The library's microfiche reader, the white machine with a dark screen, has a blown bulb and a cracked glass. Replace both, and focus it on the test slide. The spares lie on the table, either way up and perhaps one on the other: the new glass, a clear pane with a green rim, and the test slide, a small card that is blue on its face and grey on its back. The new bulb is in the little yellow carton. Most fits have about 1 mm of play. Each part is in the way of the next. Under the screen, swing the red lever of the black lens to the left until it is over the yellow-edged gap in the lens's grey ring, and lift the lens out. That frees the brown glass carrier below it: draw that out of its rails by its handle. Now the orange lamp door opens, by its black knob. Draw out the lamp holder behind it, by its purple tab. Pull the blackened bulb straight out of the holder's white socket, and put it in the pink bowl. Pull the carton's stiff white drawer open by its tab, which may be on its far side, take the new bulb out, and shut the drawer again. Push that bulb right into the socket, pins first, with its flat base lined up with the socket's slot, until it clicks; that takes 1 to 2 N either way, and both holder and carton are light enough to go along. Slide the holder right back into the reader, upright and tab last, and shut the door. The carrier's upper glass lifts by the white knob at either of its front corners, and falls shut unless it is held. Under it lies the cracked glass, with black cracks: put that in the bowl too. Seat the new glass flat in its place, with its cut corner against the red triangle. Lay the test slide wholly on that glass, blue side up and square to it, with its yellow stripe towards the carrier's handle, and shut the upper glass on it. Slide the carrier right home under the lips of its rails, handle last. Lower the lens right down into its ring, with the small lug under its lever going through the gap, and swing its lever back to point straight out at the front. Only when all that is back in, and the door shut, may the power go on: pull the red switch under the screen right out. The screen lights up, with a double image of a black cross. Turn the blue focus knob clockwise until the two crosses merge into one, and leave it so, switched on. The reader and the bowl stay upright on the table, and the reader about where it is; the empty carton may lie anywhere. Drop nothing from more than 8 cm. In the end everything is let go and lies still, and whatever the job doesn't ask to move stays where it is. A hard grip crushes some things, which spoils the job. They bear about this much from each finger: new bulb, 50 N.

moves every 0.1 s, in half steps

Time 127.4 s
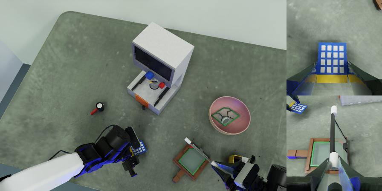C565 R552674268438558553569508572012 L491687281545586523546500411043

L606462455504470493490
L604466452502468493490
L603468450502468493490
L603468448502468493490
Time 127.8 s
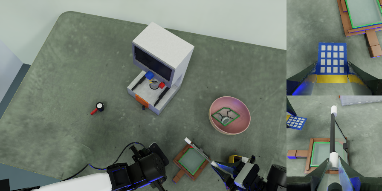C565 R552674268438558553569508572012 L510683269539586531560501420043

L595470452502472493490
L588472456501474494490
L579484485501478494490
L573494511502484493490
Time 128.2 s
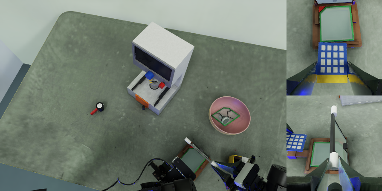C565 R552674268438558553569508572012 L525682261534587536570502428043

L565506540502490493490
L564508550502496491490
L554508551502498491490
L551506541502500491490
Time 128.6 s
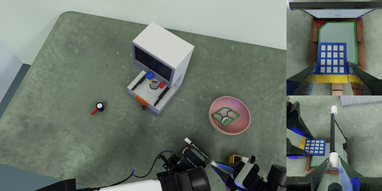C565 R552674268438558553569508572012 L532687268532587537573503431043

L546504530502502491490
L539504525502502491490
L531496517503502489490
L525488510503502489490
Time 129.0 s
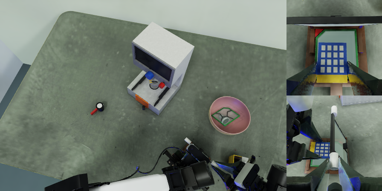C565 R552674268438558553569508572012 L536690271532587537572503431043

L520486507502502491490
L518488506502500491490
L518486506502500491490
L518486508502500491490
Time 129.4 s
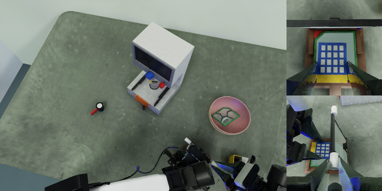C565 R552674268438558553569508572012 L537689271534586538572502431043

L514488507501500494490
L510492506
L507496502
L504500499
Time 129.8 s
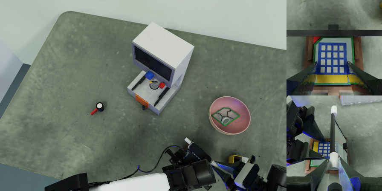C565 R552674268438558553569508572012 L538688272535586538572501431043

hold
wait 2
L502506500
L502510500
L502512500
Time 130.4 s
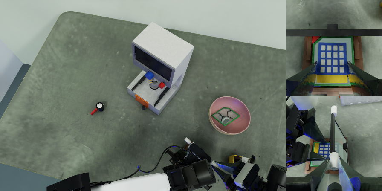C565 R552674268438558553569508572012 L539689272535586538572500431043

L504514499498498500490
L502510500
L500506500
hold
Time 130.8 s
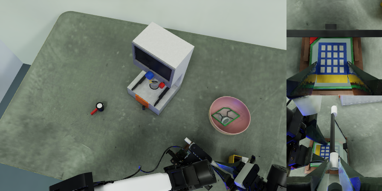C565 R552674268438558553569508572012 L539691272535586537572500431043

L498502499
L496502499
L496502499
L498502499
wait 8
L498502500500500500514
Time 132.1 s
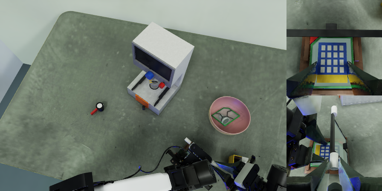C565 R552674268438558553569508572012 L539691272535586537573500431043

L498502500500500500514
L498500500500500500512
hold
L485470481
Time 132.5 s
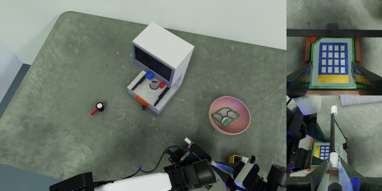C565 R552674268438558553569508572012 L538690272534586537573500432056

L469442464
L450424448505500495500
L441424436510498489500
R487508489 L451466450530498472476
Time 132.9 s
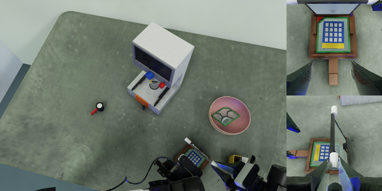C565 R552674268438558553569508572012 L527680261537584539572501430050

R475516475 L466502471548498453476
R473524474 L484514485554496444488
R476526477 L498496490553498440500
R479530482 L511476502534496455500
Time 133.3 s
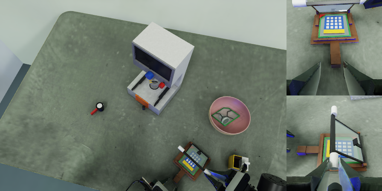C565 R547679262437558552569509572012 L520687254557557559571502429033

R482532484 L514470507515496476500
R485534487 L513472509505496488500
R487536491 L505484505503498495500
R491530496 L505484505503498495500
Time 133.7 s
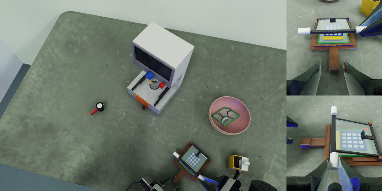C565 R543687258438559552569509572012 L521685255560552561571501430033

R494524499 L505484505503498495500
R496518501 L505486505503498495500
R499518502 L503490503
R499510504 L502496501
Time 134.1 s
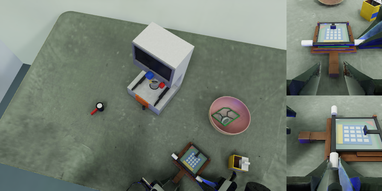C565 R543691258438558552569509572012 L522684255560550562572500430033

R501500504
hold
hold
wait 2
R500500500502502500515
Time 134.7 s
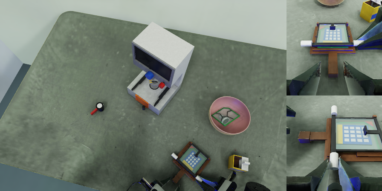C565 R543691258438558553569508572014 L522683255561549562572500430033

R500500500500500500515
R500500502500500500509
hold
R512472489 L503518503
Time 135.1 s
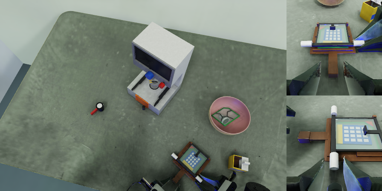C565 R543690258439558554570507571025 L522684255561549563572500430033

R526446479 L506536509
R550436476499512502500 L506538509
R568442475497524503500 L510530506
R584444483498536500500 L512526505
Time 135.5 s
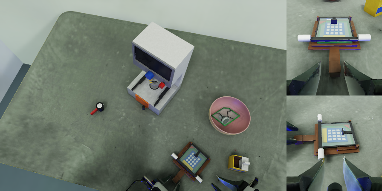C565 R556678256448558563579505561025 L524690257560549563572501431033

R592444488498540500500 L512526505
R578452491498536500500 L507516502
R562458493500528502500 L503506497
R530478497500514502500 L501502498
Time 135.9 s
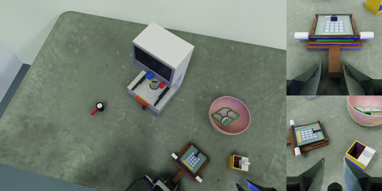C565 R571670254465559573591504541025 L524692258560549563572500431033

R506490499 L501504496
R496496499 L501504496
R496494501 L501504496
R498494500 L500504498
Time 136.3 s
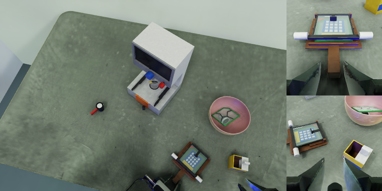C565 R571670254465559573591504540025 L525692258560549563572500431033

R498494500
R498496500
hold
hold
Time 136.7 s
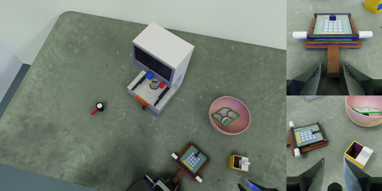C565 R571669254465558573591504541025 L525693258561549562572500430033

hold
hold
hold
L500500500500498500468
L500500500500498500468
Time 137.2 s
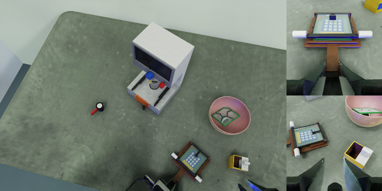C565 R571669254464558573591504541025 L525693258561549562572500430018

L500500500500498500483
L500500500500498500484
L500498500500498500483
L500474500
L498450500
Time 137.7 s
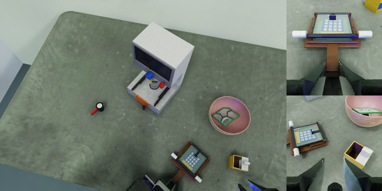C565 R571669254464558573591504541025 L524691258559551563572501431018

L490434509
L485428516502498493490
L459448533502496493490
L437468546503496495490
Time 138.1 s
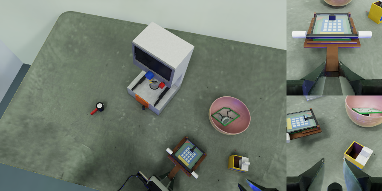C565 R571669254464558573591504541025 L517683262558551563573501432018

L430474552503496495490
L436468551504498491490
L438466548503498489490
L438466548503498489490
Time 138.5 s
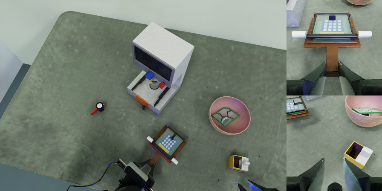C565 R571669254464558573591504541025 L501681271556551565575502434018

L438466548506498490490
L438466550506498490490
L438466550506498490490
L438466548506500490490
